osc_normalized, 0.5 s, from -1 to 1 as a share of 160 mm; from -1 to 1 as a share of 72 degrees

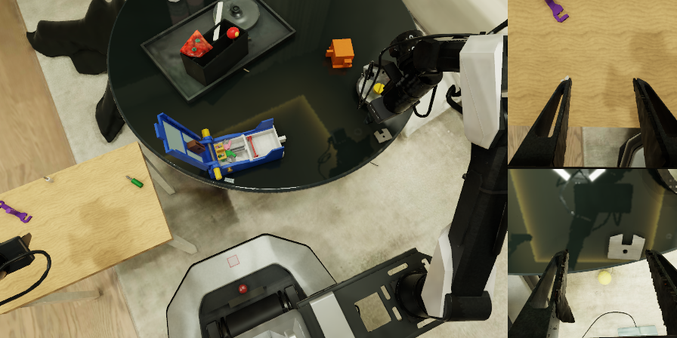R 383 -464 73, 9 5 -99, 6 -100 -4, 57. L 390 354 154, 59 2 -81, 5 -100 1, 48. Camera 157 -33 742, 31 -13 -94, -39 -92 0

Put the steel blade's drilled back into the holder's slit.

[-0.128, -0.144, -0.104, -0.038, 0.047, -0.043, -0.15, 0.007, -0.010, 0.001, -0.003, -0.001, 0.003, 0.02]
